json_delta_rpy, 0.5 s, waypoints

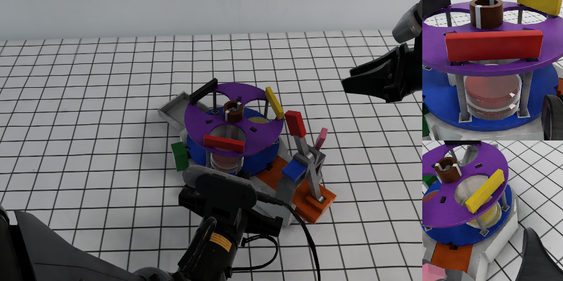R 451 -164 191, 38 76 -54, 82 -55 -19, 31. L 336 6 102, 91 -34 -24, -36 -93 -1, 2. Camera 17 48 581, 64 1 -77, -1 -100 -2

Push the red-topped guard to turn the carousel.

{"right": {"rotation": {"roll": 0.0, "pitch": -0.1, "yaw": -0.1}, "grip": 0.30}, "left": {"position": {"x": 10.4, "y": -7.7, "z": -9.2}, "rotation": {"roll": 1.1, "pitch": 0.8, "yaw": 0.7}}}
